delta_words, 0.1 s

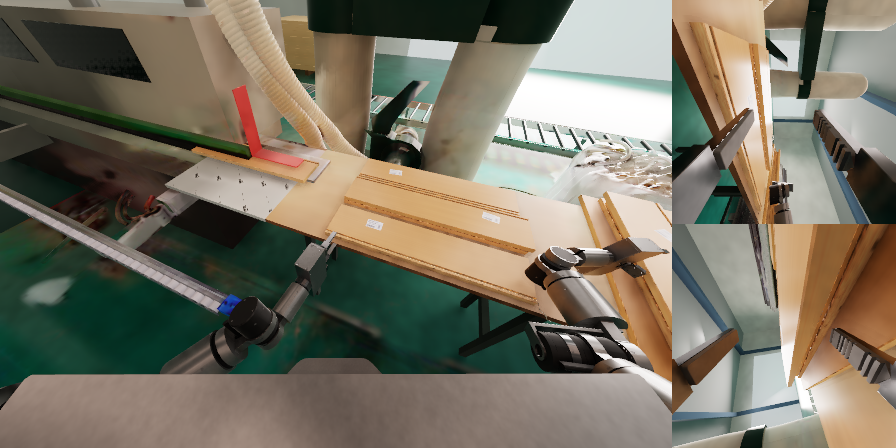R 901 526 341, 99 14 7, -14 99 8, 78. L -6 512 390, 48 -1 88, 0 -100 -1, 50. Base. Camera 629, 1 74 67, 100 -1 0

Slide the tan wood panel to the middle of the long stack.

R up 12 away 15 tipaway 0 close 1 L close 1 B500500500
